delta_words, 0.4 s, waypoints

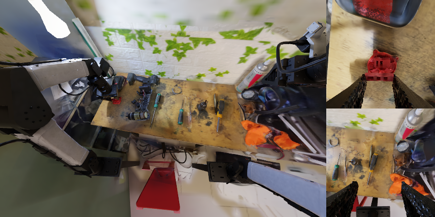R 352 265 227, 2 90 44, 100 1 -7, 71. L -313 523 335, -1 100 3, 98 1 18, 43. Camera 561, -3 89 45, 100 3 0

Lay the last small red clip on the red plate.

R right 0 tipaway 0 close 1 L left 1 down 15 near 3 tipaway 0 close 43
